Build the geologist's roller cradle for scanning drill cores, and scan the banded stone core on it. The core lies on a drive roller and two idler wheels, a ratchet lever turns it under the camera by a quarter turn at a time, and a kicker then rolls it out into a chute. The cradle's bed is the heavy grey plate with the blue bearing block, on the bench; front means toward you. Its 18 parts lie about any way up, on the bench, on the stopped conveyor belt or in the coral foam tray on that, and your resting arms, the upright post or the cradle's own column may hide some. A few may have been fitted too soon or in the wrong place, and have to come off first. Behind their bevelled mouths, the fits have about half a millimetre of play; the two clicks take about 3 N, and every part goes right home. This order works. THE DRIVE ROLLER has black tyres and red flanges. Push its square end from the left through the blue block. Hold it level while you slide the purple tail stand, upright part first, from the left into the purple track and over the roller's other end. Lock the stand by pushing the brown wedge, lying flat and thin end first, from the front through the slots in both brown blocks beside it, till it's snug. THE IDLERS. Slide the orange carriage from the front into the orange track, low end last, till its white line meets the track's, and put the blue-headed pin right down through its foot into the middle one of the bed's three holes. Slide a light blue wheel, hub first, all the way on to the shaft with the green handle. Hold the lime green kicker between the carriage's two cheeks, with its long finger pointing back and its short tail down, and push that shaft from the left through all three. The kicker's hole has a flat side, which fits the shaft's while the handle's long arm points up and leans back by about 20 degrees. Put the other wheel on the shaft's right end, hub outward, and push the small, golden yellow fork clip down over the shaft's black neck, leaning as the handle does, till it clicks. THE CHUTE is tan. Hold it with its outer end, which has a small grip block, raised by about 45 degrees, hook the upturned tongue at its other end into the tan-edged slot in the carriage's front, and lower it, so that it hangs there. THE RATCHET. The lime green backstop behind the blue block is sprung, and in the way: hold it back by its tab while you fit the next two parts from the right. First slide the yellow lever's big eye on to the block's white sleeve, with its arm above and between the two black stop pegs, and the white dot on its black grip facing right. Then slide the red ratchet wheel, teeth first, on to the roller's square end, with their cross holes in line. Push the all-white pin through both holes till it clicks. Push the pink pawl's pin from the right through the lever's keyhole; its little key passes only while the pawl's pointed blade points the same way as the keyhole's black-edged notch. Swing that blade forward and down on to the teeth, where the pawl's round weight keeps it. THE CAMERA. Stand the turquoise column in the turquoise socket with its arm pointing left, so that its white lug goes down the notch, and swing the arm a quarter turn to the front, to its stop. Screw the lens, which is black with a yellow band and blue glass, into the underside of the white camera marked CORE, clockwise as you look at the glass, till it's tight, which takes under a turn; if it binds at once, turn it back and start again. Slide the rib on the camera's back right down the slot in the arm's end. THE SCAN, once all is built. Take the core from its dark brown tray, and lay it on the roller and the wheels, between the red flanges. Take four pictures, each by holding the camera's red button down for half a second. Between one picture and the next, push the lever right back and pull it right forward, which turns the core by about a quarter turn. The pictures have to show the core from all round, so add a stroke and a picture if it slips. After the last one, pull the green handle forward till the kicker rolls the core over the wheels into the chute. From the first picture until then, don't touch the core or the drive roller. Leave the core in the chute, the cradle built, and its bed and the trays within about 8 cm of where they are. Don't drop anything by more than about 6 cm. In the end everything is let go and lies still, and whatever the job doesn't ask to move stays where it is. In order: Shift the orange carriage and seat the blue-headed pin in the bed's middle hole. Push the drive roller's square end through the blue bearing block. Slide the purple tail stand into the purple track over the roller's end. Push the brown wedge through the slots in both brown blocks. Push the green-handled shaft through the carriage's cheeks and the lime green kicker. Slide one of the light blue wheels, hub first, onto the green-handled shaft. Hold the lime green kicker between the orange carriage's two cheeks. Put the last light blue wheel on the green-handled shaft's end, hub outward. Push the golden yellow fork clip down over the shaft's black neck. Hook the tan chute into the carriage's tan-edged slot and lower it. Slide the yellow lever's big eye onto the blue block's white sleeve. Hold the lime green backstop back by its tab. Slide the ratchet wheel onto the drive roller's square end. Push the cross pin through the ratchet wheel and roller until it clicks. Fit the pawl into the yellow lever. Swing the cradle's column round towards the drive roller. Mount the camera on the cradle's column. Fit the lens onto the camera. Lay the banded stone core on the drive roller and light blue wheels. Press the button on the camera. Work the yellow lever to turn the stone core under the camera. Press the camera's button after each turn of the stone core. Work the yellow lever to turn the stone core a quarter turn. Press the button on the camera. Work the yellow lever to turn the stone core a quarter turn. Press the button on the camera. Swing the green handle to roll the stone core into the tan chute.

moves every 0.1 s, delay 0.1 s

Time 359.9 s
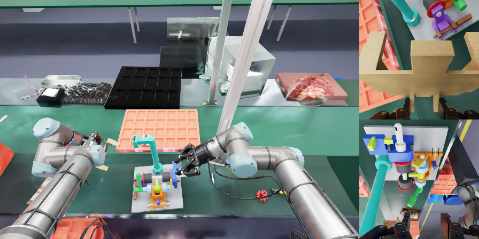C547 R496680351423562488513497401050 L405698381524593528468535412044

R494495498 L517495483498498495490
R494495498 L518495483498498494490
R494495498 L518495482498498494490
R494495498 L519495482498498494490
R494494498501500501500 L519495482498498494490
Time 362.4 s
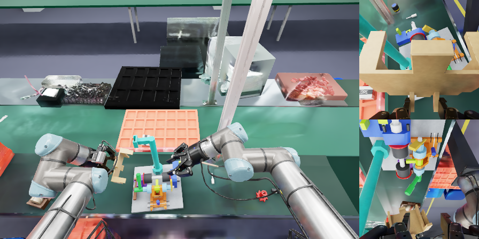C547 R488674348421560490512498401050 L432694359548585521486531406044

R494496498 L517500488497498494490
R494496498 L519500488497498494490
R494495498500501501500 L521500487496498493490
R494495498 L522500487496498493490
R494494498 L522500487496498493490
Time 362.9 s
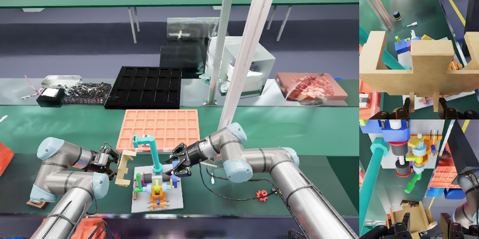C547 R487672348420559490511499401050 L437694356552583519490529405044

R494495498 L522501487496498493490
R494495498 L522501487496498493490
R495497498 L517500490497498495490
R495496498501500501500 L518501491497498495490
R494496498 L518502491496498494490
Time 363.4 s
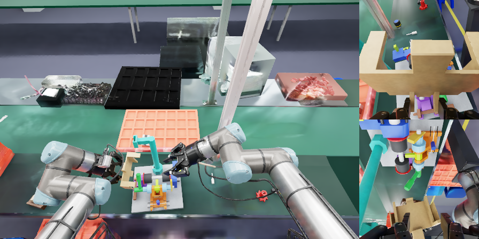C547 R485671347420559490511498401050 L443694353557580517494526404044

R494495498 L520503491496498493490
R493495497 L522504491495497493490
R493495497 L523505491495497493490
R493495497 L524506491495497493490
R493495498500500501500 L524506491495497492490
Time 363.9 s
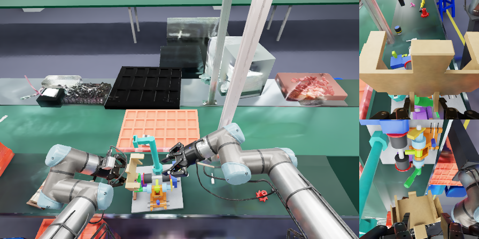C547 R483670346419558491511499401050 L450696350563576516499521402044

R494495498 L520504493496498494490
R494495498 L519505493495498493490
R494495498 L520505493495498493490
R494494498 L521506493495498493490
R494494498501500501500 L522506493494498493490
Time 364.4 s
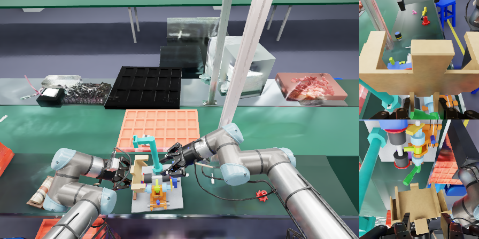C547 R482669345419558491511499401050 L456697349567573514502517401044

R493494498 L523506492494498493490
R493494498 L523506492494498493490
R493494498 L522506492494498493490
R495495498500500501500 L519505494495498494490
R495495498 L517505494496498494490
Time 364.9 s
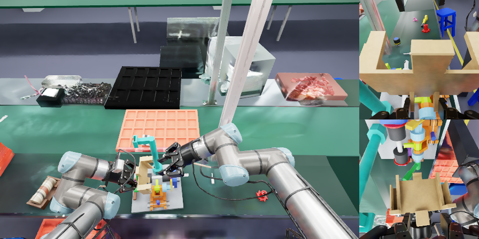C547 R480667345419557491511500401050 L463699347572568511505511401044

R495495499 L516504495496498495490
R495496499 L515504495496499495490
R496496499 L514504495496499495490
R496497499 L513503495497499496490
R496497499500501501500 L512503496497499496490
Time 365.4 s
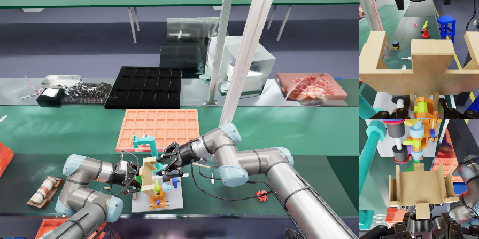C547 R479666344418557491511500401050 L467700346576564510507507400044

R496497499 L511503496497499497490
R497497499 L510502496497499497490
R497498498 L509502497497499497490
R498498498 L509502497498499497490
R498498498 L508502497498499497490
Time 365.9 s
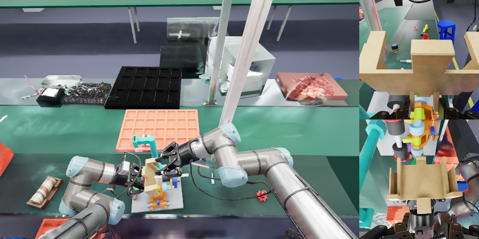C547 R478665344418556492510500400050 L470701345578562509509504400044

R498499499 L507501497
R498499499 L506501497
R498499499 L505501498499500498490
R498499499 L505501498
R498499499 L505501498
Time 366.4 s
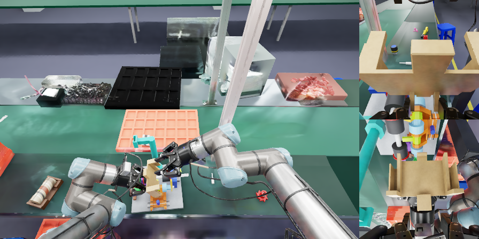C547 R477665344418556492510500400050 L472702345579561509509503400044

R498499499 L505501498498500499490
L505501498
L504501498498500498490
R499499500 L504501498
L504500498
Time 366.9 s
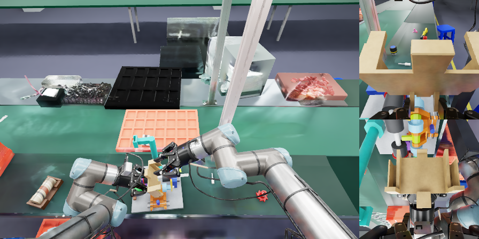C547 R477665344418556492510500400050 L473702344580560508509501400044

L504500498
R499499500 L504500498499499499490
L504501498
L503501499
L502501499
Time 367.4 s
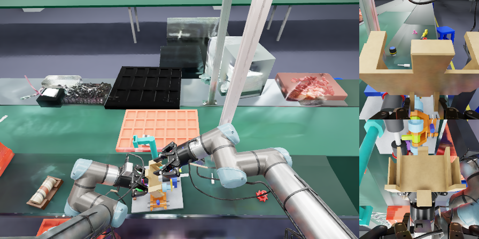C547 R476665344418556492510500400050 L474702344580559508510500400044

hold
hold
hold
hold
R498506500
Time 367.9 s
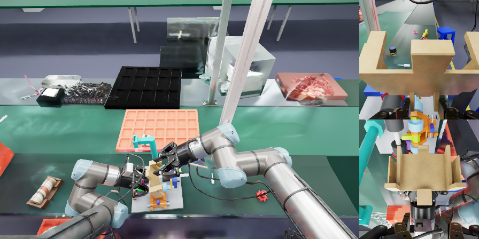C547 R476665344418556492510500400050 L475703344580559508510500401044

R496511500501500501500
R496512500
R495515499
R495515499
R495516499
R496513499
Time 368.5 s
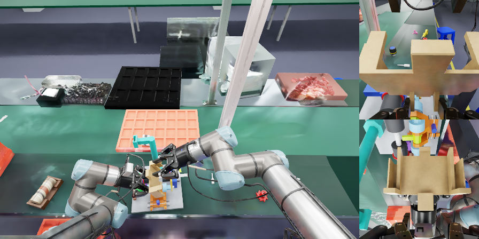C547 R475668344417556492510501400050 L475703344580559508510500401044

R495512499
R495511498
R495511498
R495511498500500501500
R495510499
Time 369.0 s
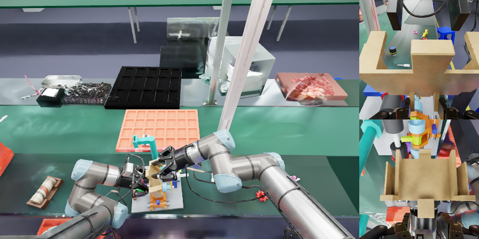C547 R474672343417556492510501400050 L475703344580559508510500401044

R494509499
R494508499
R494507499
R495506499
R495505499
